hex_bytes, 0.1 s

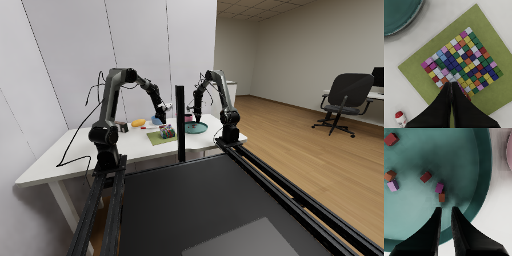R 48 411 1099, 1 100 -2, -4 2 100, 12. L -187 345 910, 25 97 -1, -13 3 -99, 0. Camera 442, 0 39 92, 100 0 0

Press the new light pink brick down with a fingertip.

7FD7FE80A7FF7F77ECE2A800800800800800800FFF
